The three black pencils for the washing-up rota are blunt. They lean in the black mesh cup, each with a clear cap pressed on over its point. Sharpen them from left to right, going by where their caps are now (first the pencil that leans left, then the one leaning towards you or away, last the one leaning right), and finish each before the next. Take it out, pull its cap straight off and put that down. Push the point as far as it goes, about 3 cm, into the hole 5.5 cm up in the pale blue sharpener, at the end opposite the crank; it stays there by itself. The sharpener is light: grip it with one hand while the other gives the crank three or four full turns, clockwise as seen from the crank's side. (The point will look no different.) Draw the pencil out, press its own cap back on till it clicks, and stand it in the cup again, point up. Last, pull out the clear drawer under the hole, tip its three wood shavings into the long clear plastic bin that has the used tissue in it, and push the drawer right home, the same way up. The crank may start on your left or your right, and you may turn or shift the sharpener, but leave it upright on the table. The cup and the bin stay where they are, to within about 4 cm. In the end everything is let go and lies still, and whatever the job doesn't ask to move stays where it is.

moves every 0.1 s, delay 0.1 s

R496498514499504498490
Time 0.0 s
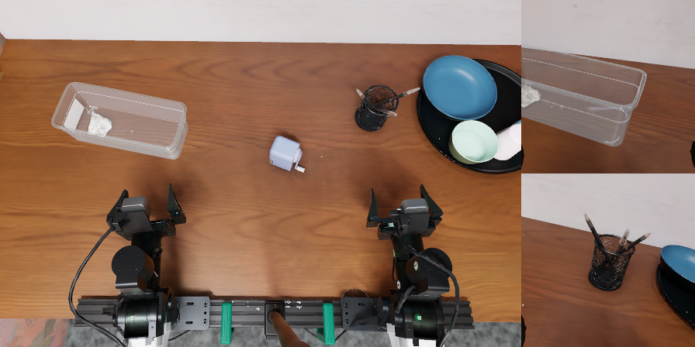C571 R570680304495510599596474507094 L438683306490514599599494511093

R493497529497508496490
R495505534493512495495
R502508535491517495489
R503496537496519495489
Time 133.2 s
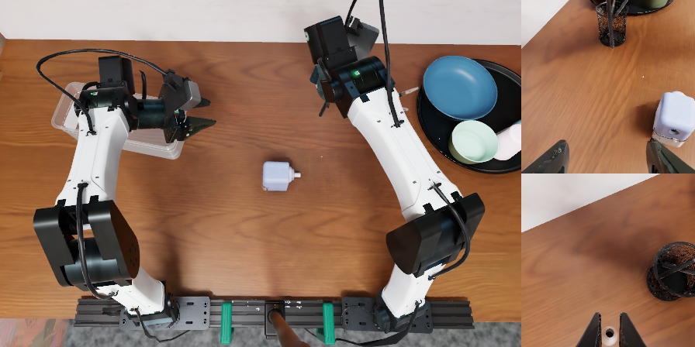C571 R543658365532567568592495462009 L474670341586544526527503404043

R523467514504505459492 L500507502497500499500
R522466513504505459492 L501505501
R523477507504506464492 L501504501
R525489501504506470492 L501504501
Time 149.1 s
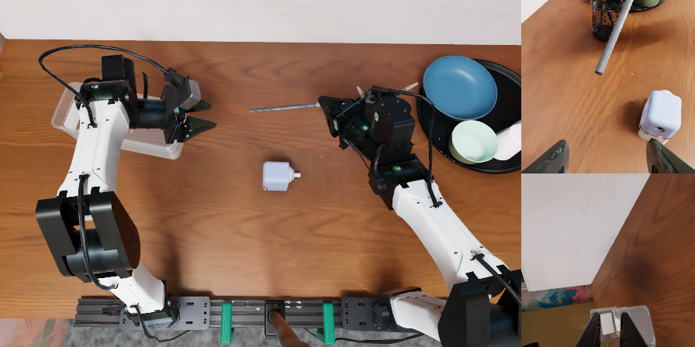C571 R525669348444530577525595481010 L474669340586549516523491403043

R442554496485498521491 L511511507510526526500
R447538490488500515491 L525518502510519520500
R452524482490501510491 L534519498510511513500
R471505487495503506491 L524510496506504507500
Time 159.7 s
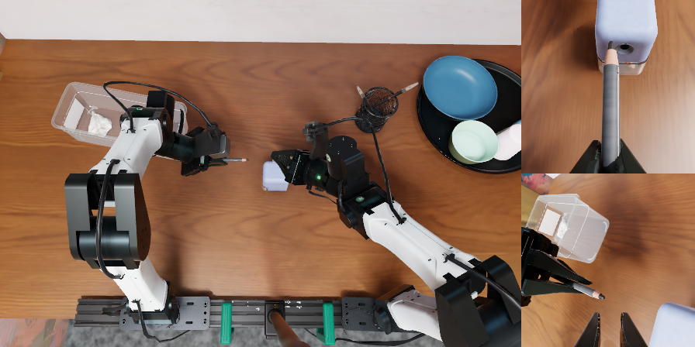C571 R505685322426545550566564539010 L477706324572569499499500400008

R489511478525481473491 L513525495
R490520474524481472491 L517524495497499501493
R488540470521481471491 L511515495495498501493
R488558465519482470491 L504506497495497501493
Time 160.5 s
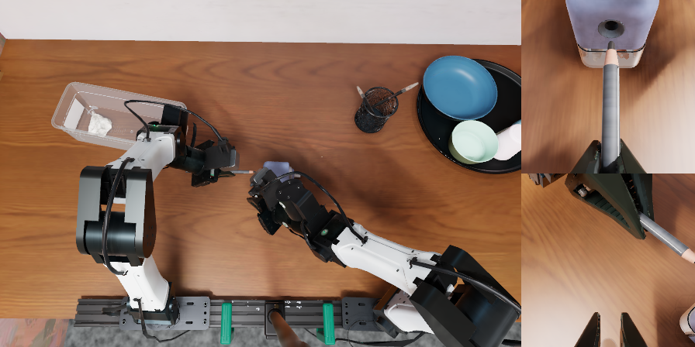C571 R490706302432561541557508582010 L482715322571570498498499400008

R510547491505499488491 L499498501
R512542493502501491491 L499498501
R513538493500501493491 L500498501
R512536492499501494491 L500498501
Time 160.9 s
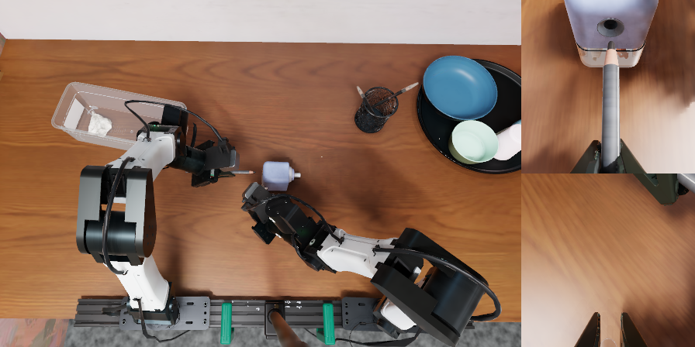C571 R490716301435562544556500583010 L482715322571570498498500400008

R512529491499500494491 L499498501
R512522491498500494491 L499498501
R510515492499500495491 L499498501
R509513492499500496491 L499498501
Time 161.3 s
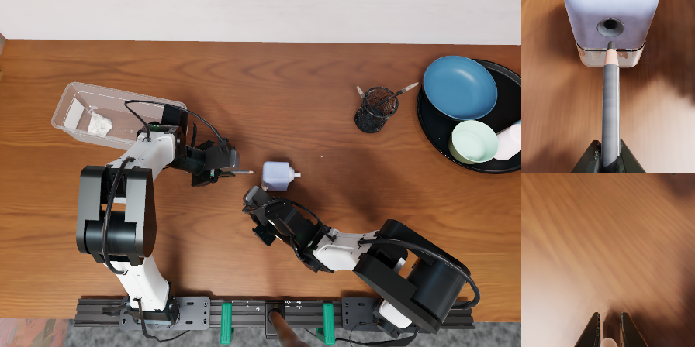C571 R491719301436564544556499583010 L482715322571570498498500400008

R509513492499500496491 L499498501
R509513492499500496491 L500498502
R509513492499500496491 L500498502
R509513492499500496491 L500498502
R508512494499500496491 L500498502
R505507496 L500498502
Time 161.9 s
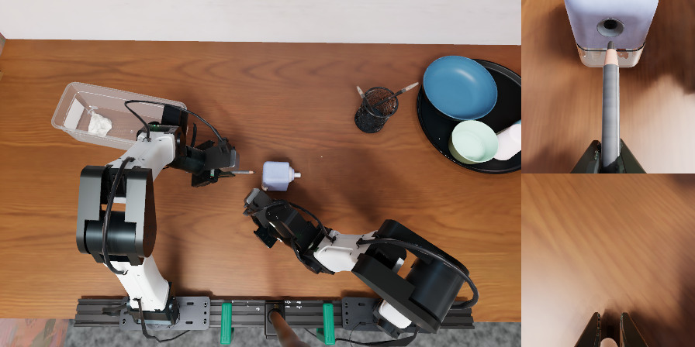C571 R492721300437565544556498583010 L482715322571570498498500400008

R505506497 L500498502
R505506497 L500498502
R505506497 L500498502
R505506497 L500498502
R505506497 L500498502
R505506497 L500498502
R504506497 L500498502
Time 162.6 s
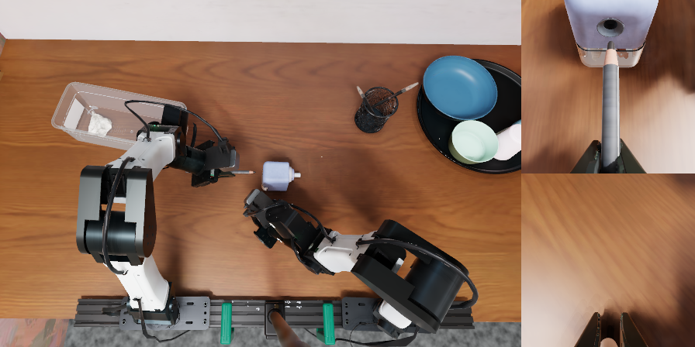C571 R492721300438565544556498583010 L482715322571570498498500400008

R504506497 L500498502
R504506497 L500498502
R504506497
R504506498
R504506498
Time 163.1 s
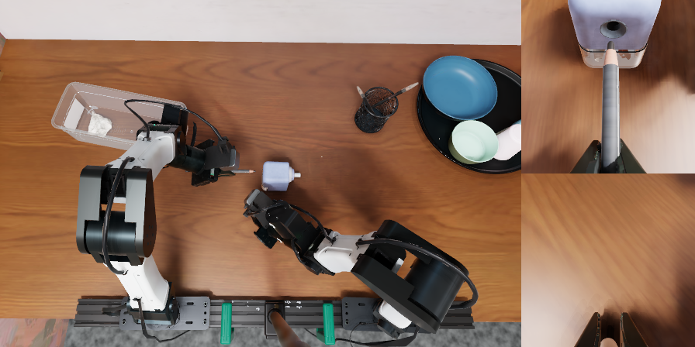C571 R492721300438564544556498583010 L482714323571570499498500400008

R504506498
R504506497
R504506497
R504505498
R504505498
R497492503500501501491
R490478508502501504491
R490478508503501504525
R489479509503500505525
R488478509503500505517
R487478509503500506500
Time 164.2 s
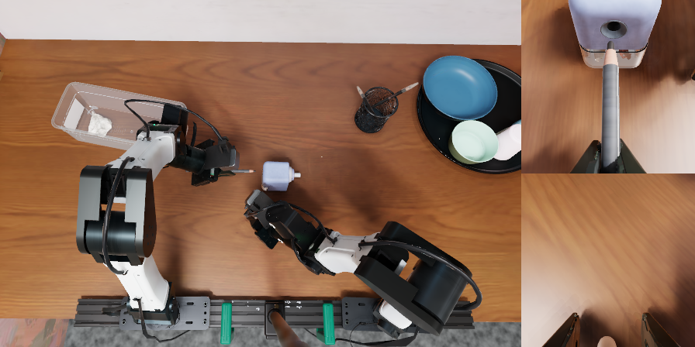C571 R493721300439566544556497583033 L482714323571570499498500400008

R487478509504500506500
R486478509504500506500
R487478509504500506500
R487478509504500506500
R498473500503500505500
R510467491502500504500
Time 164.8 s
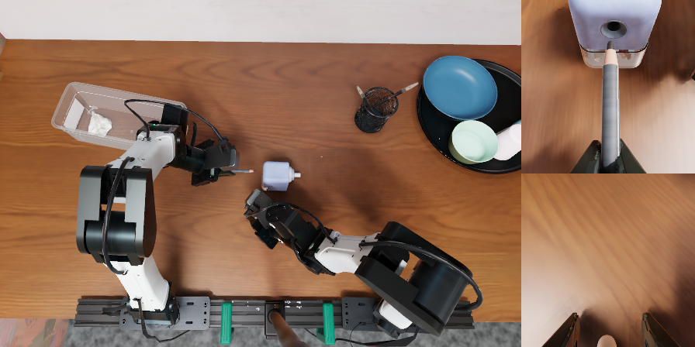C571 R494721299440567543556497583033 L482714323571570499498500400008

R521455493502497505505
R524447501503495507505
R525436520506488510512
R525429531509482511510
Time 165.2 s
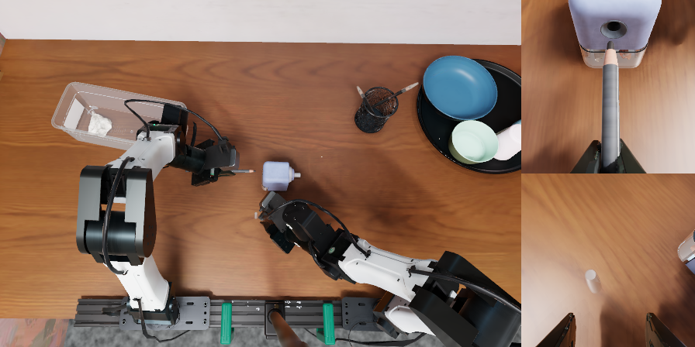C571 R506711297441569541556499583043 L482714323571570499498500400008

R525435534508475511516
R520435535508470512512
R517446537510465513519
R514457542513461514514
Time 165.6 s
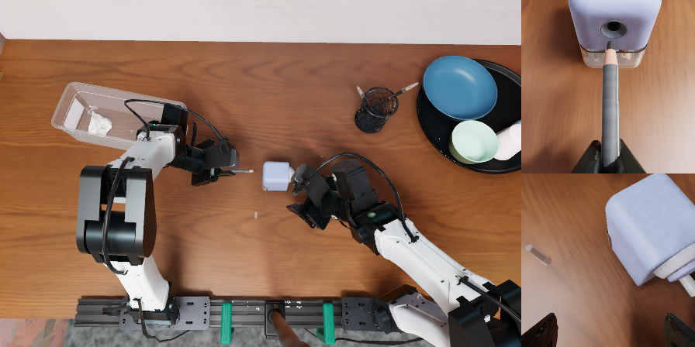C571 R521701308434570526543506590065 L482714323571570499498500400008

R510472546515458516521
R508480550518458517515
R501477541521469516507
R496471530524481514500
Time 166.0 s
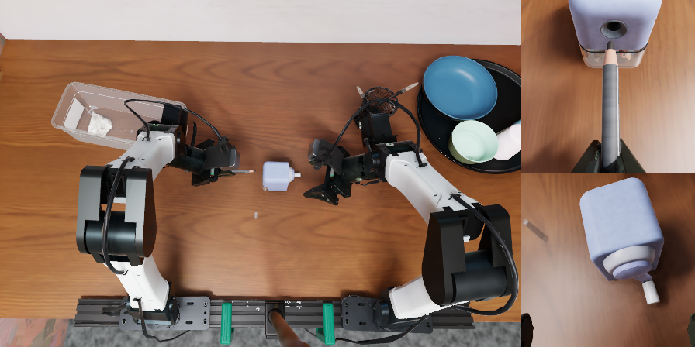C571 R527703319423563499509513599086 L482714323571570499498500400008

R492474513518489510500
R493484505511494506500
R495486504507496505500
R496486505505498504500
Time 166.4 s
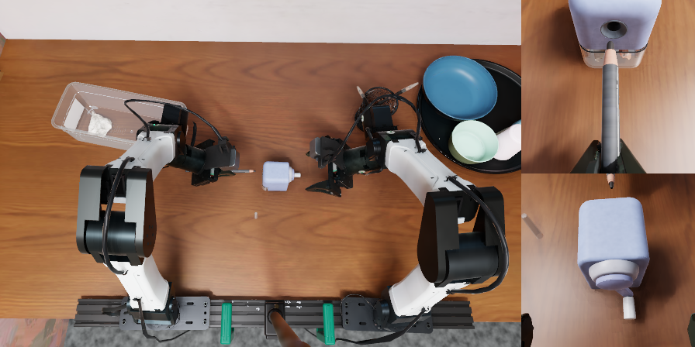C571 R526702320420561498500502600086 L482714323571570499498500400008

R496486505504499504500
R497486505504499504500
R497486505504500504500
R496486505504500504500
